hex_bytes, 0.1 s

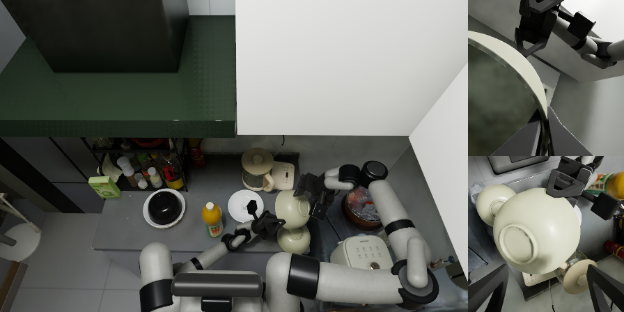R 225 878 425, -36 93 2, -89 -35 28, 71. L 161 989 388, 69 -72 -11, -48 -33 -81, 4. Camera 1290, -1 83 56, 100 2 0

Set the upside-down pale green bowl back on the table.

80080080080080080032F83F8037FD7DC89075AFFF
